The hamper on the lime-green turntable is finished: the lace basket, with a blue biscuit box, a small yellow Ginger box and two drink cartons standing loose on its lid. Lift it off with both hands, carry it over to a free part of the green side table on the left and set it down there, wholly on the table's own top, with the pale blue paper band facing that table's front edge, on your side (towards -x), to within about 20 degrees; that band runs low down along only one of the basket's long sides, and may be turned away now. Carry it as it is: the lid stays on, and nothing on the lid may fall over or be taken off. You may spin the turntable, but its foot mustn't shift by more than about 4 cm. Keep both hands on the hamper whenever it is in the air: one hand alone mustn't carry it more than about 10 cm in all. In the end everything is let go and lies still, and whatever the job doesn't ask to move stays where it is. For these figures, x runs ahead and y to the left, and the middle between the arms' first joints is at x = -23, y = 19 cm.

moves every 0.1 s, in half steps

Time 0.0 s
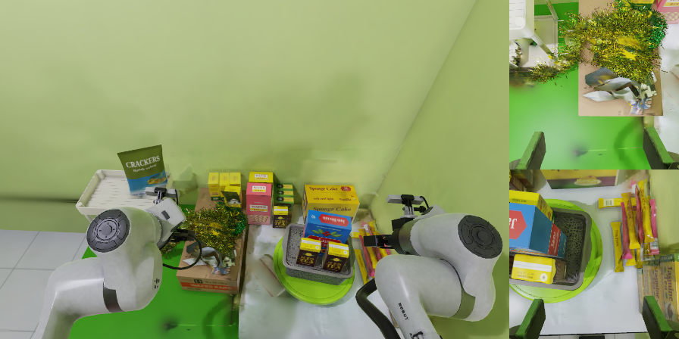C545 R593670346502589546600500496091e573625197 L441668350500587550600502495090e452626199

R488506499498494496460
R474512497494486492460
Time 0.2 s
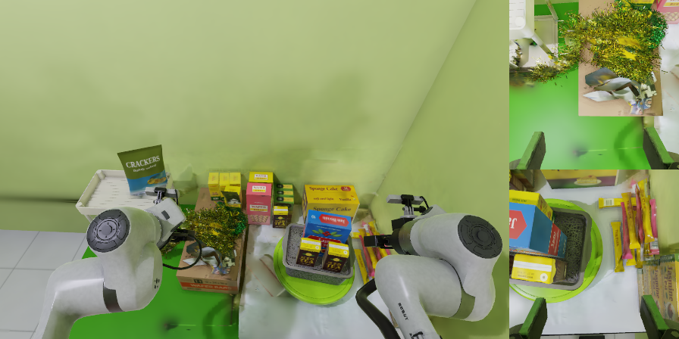C545 R592671346502589546600500497083e574625197 L441668350500587550600502495090e452626199

R450522495491474483460
R432530492487462475460
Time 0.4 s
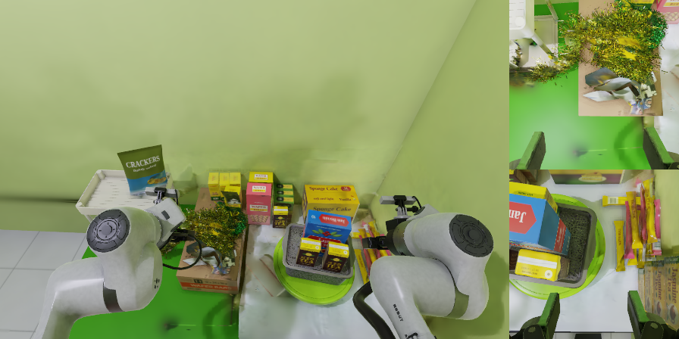C545 R588672346502590545600496503062e575624197 L441668350500587550600502495090e452626199

R424534492483456471460
R420536490482454469460
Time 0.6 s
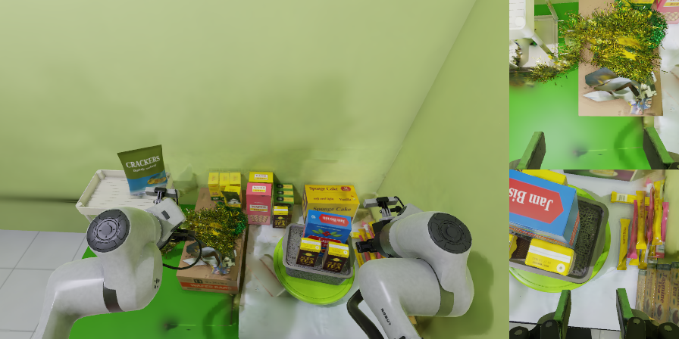C545 R582675345503591541599490514042e577624198 L441668350500587550600502495090e452626199

R422536490482452469460
R422536490482452469464
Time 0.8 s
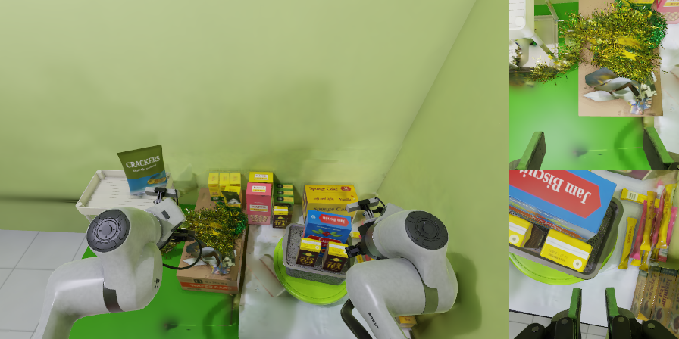C545 R578677344505592539596485522027e579623199 L441668350500587550600502495090e452626199

R424536492482452467474
R424536492482452467484
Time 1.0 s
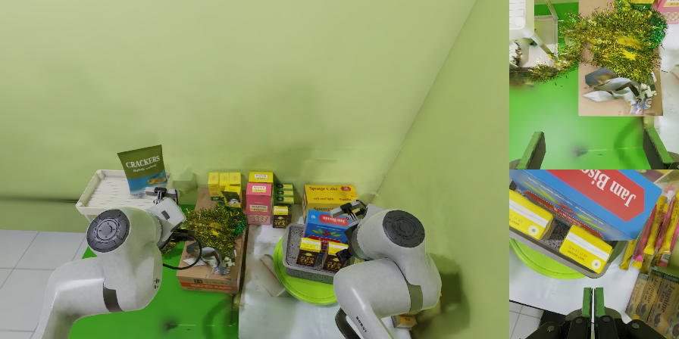C545 R570681344508593535590478537004e581621201 L441668350500587550600502495090e452626199

R424534492482452467494
R424534494482452469500
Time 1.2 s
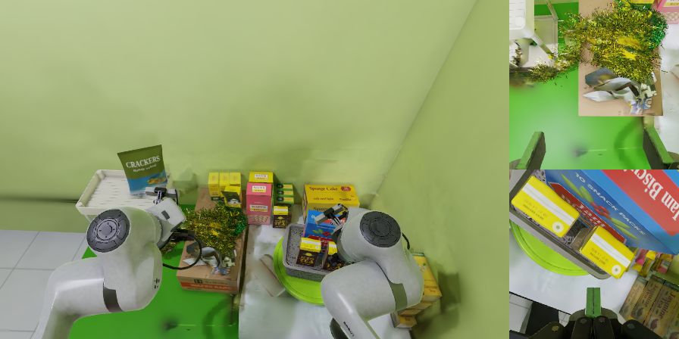C545 R564684343511594532584474548000e582618204 L441668350500587550600502495090e452626199

R426532494482452469500
R426532496482452467500
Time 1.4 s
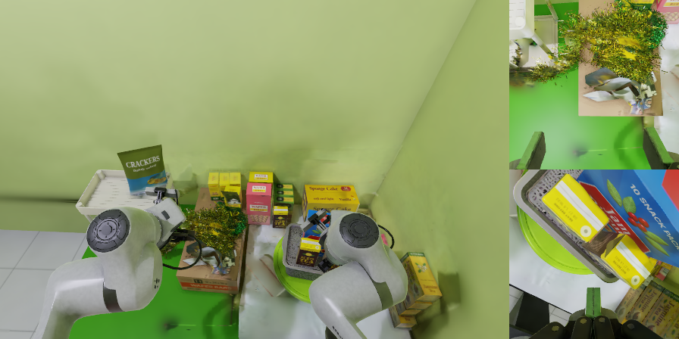C545 R558687342514594530575470558000e583616207 L441668350500587550600502495090e452626199

R428532498480452467500
R428534500480452467500
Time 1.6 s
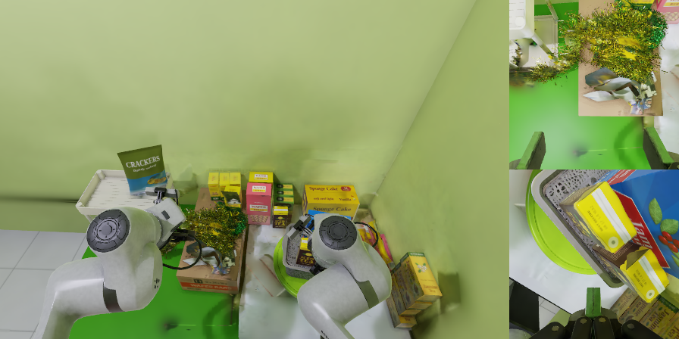C545 R553691341518594528566467568000e584613211 L441668350500587550600502495090e452626199

R428536500480452467500
R430538500480452469500
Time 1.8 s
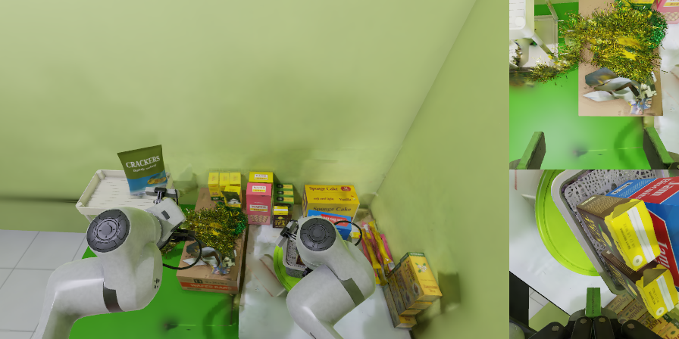C545 R549693341521594527557466574000e583611214 L441668350500587550600502495090e452626199

R432542500480452469500
R434546503480452469500
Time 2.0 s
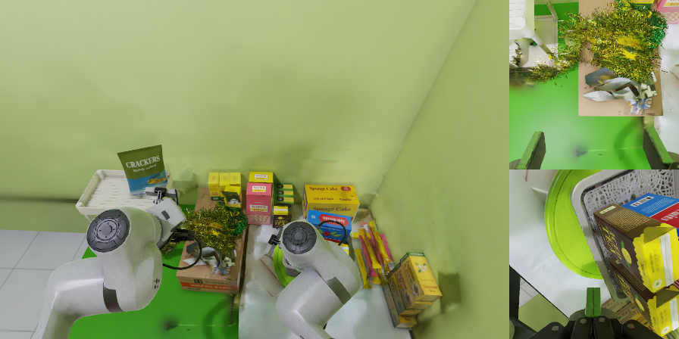C545 R543698340526593525543466584000e582607221 L441668350500587550600502495090e452626199

R438550503482452467500
R442552505482454469500
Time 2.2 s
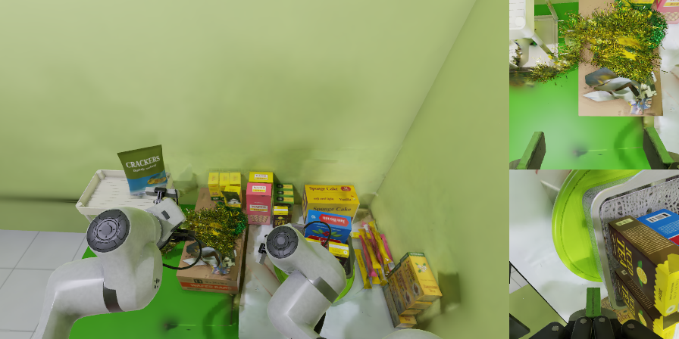C545 R539702339531592524530467589000e580604226 L441668350500587550600502495090e452626199

R456538508487466477500
R459534510487468481500
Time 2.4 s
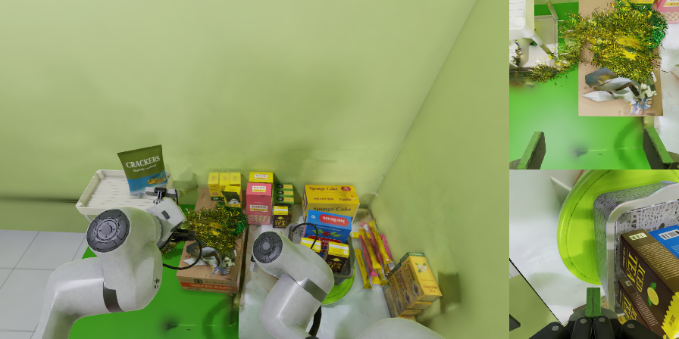C545 R536706339534591523521469593000e578602231 L441668350500587550600502495090e452626199

R463528510489470483500
R465526510491472485500
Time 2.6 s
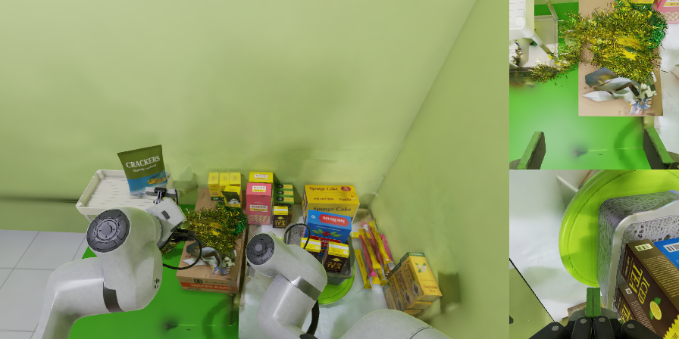C545 R534709339536590523513471595001e576601235 L441668350500587550600502495090e452626199

R468524508493476488500
R475514511496482492500
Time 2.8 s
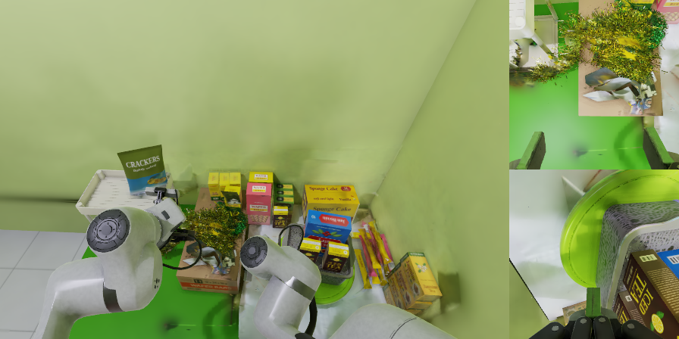C545 R532711339538590523508473596001e575601238 L441668350500587550600502495090e452626199

R477510511496484492500
R479506511498486494500
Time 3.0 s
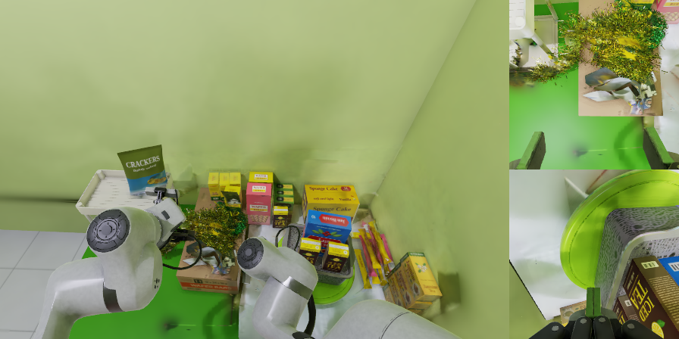C545 R532712339539589523505474596001e574600240 L441668350500587550600502495090e452626199

R478506509498484494500
R478508509498484494500
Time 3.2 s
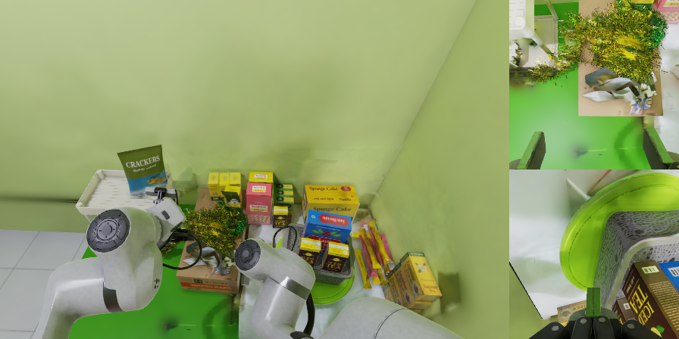C545 R531713339540589523502474597001e573600241 L441668350500587550600502495090e452626199

R478510507496484494500
R480508507496486494500
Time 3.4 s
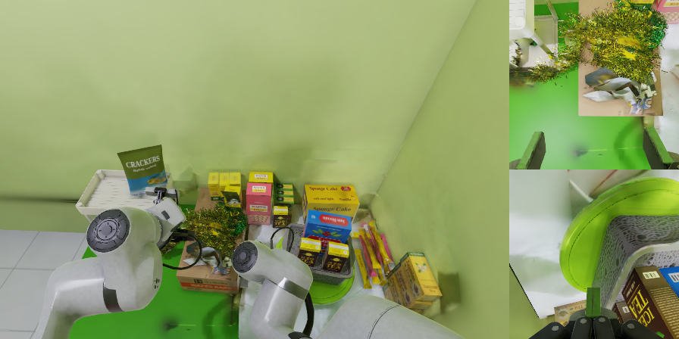C545 R530714339540588523498475597001e572600242 L441668350500587550600502495090e452626199

R483504509498490496500
R485498509500492496500
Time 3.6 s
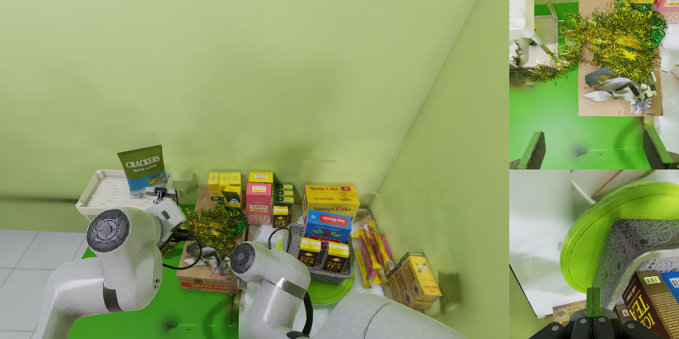C545 R529715339541588523497476597001e572599244 L441668350500587550600502495090e452626199

R489494509502494498500
R489492509
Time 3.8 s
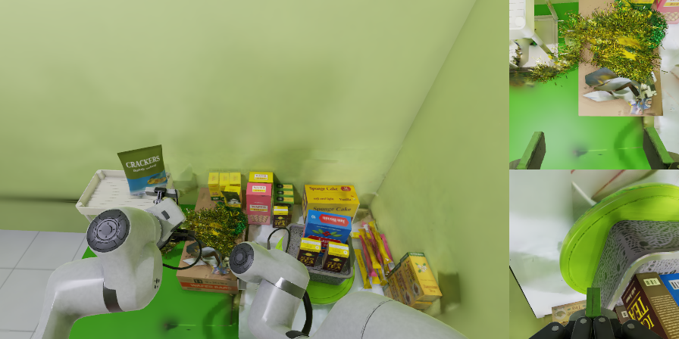C545 R529716339541588523496476597001e572599244 L441668350500587550600502495090e452626199

R492492508
R492492508
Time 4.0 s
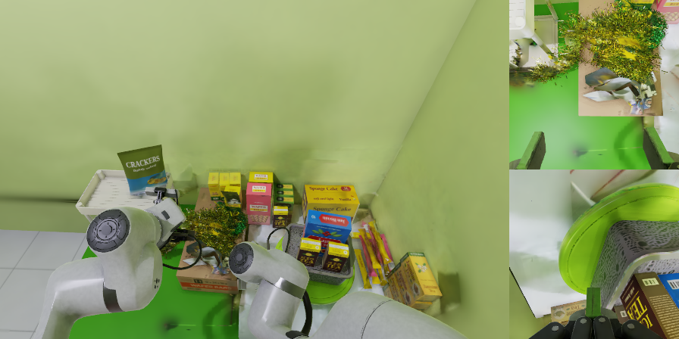C545 R529715339541588524495476597001e572599244 L441668350500587550600502495090e452626199

R494494506
R496496504
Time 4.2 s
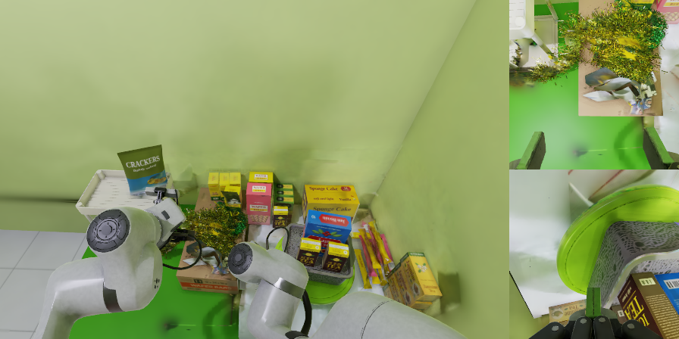C545 R528715339541588524495476597001e572599244 L441668350500587550600502495090e452626199

hold
hold
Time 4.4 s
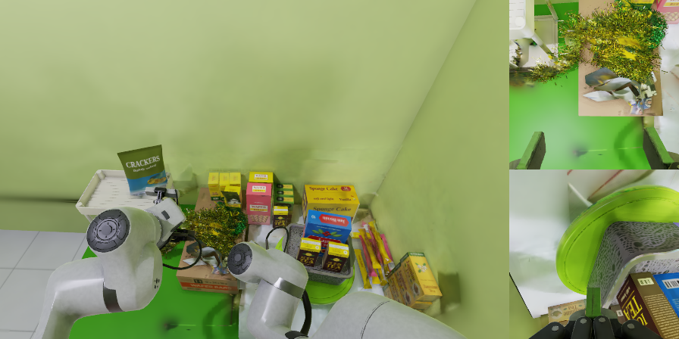C545 R528714340541588525494475597001e571599244 L441668350500587550600502495090e452626199

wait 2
R506512506
R511524511
R521544517
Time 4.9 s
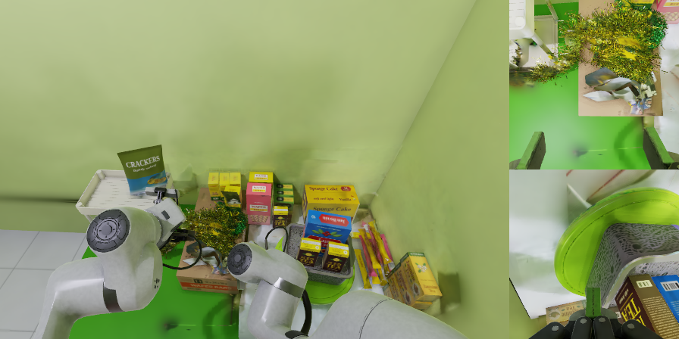C545 R528715340541588526493475597001e571599245 L441668350500587550600502495090e452626199

R533560524
R539568526
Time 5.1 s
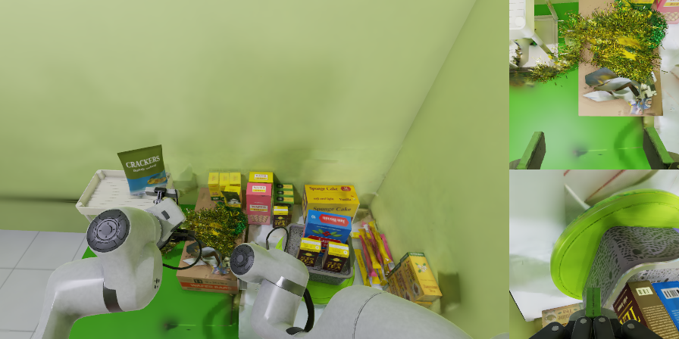C545 R529719342541588526491476597001e570599248 L441668350500587550600502495090e452626199

R541572524
R535560522500506502500
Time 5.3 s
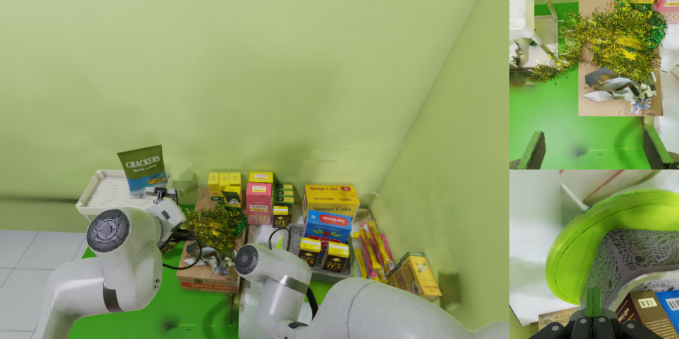C545 R532724344541588526491476597001e569599252 L441668350500587550600502495090e452626199

R527546519500506502500
R521528521502506502500
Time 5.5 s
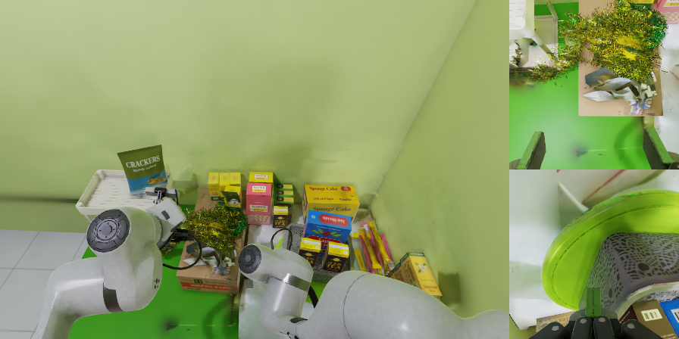C545 R533727346541588525491477597001e568599255 L441668350500587550600502495090e452626199

R517516523502506502500
R509508526502508502500
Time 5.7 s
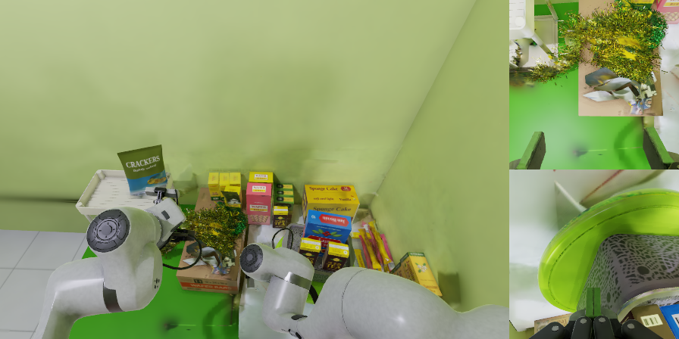C545 R534728347541588525491477597001e567599257 L441668350500587550600502495090e452626199

R503504528500510502500
R492502534498514504500
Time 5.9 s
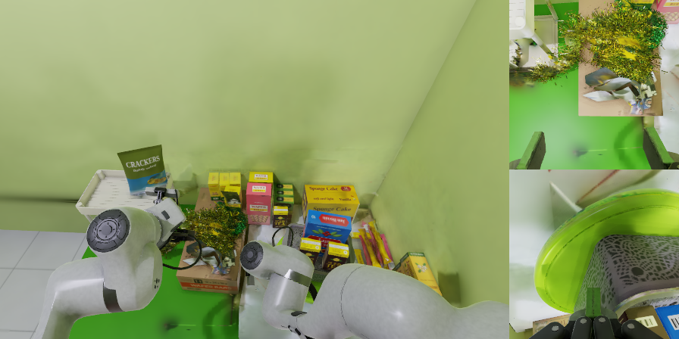C545 R534728349541588524491477597001e567599258 L441668350500587550600502495090e452626199

R486504537496518504500
R482502547494524506500
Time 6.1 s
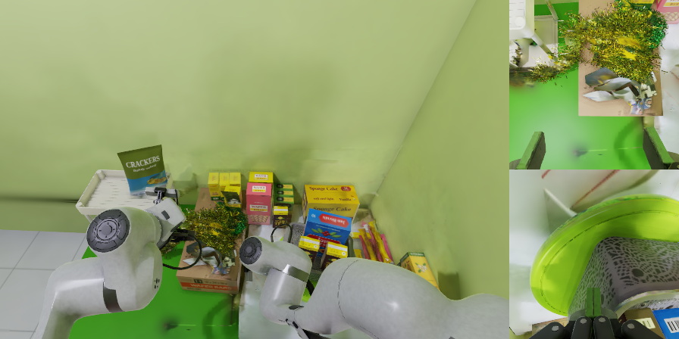C545 R532728351540589523493477597001e567599262 L441668350500587550600502495090e452626199

R479504553490528505500
R477504561488532505500
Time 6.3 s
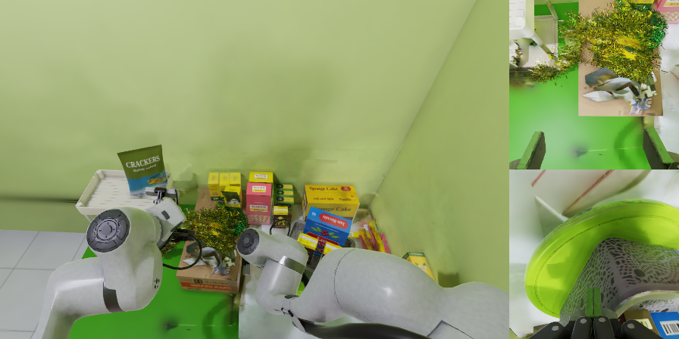C545 R531728355540589521498479598001e566600266 L441668350500587550600502495090e452626199

R476506567486536507500
R480508571485538509500
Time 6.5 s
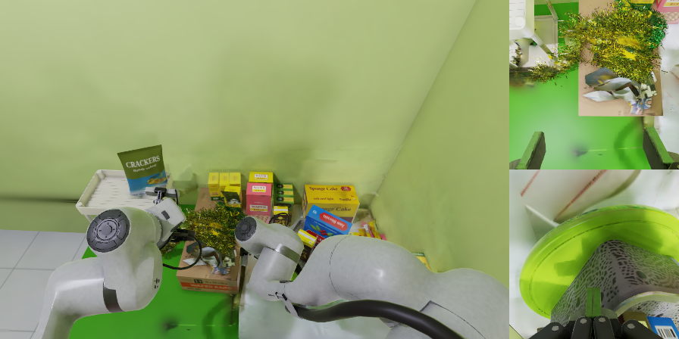C545 R529728360539591516504481598001e565601272 L441668350500587550600502495090e452626199

R482510573485538509500
R490510576485538509500
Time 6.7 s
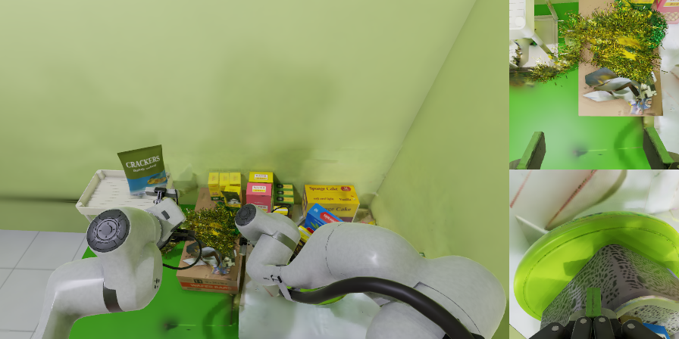C545 R528728366538592511512484598001e564602279 L441668350500587550600502495090e452626199

R494510574485538509500
R500508574487538509500
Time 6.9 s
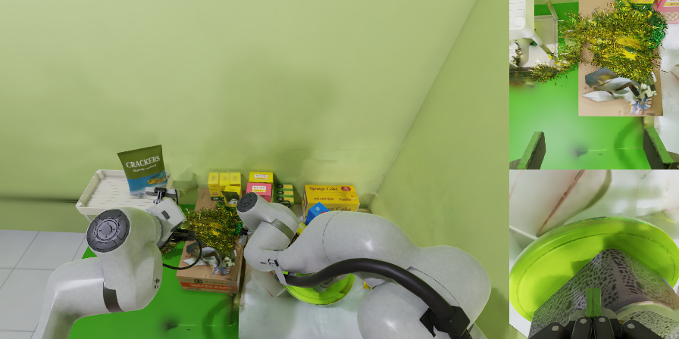C545 R527728372537593506519486597001e564604285 L441668350500587550600502495090e452626199

R504506572487538509500
R512506571490538507500
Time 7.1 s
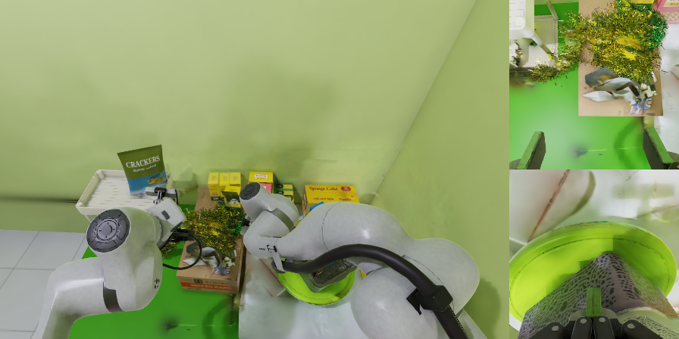C545 R528729378535594502526489596001e564607290 L441668350500587550600502495090e452626199

R516504569490538507500
R525504565492538508500
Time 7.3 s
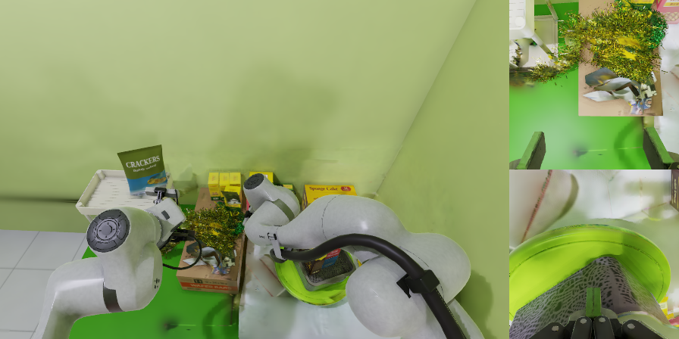C545 R530729383533594498533490594001e564609295 L441668350500587550600502495090e452626199

R529504564492538508500
R537504558492538508500
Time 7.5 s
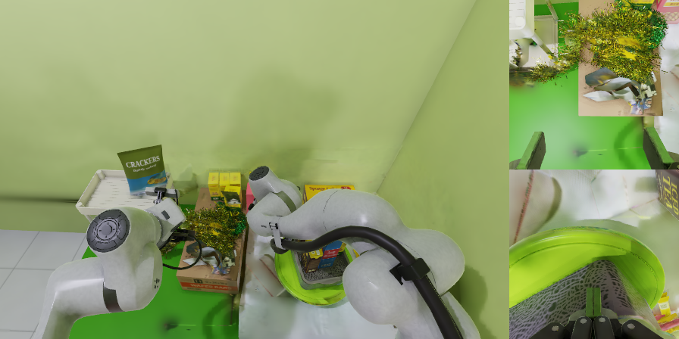C545 R532729389531595495540492591001e564611299 L441668350500587550600502495090e452626199

R541502556492540508500
R545502550494540508500
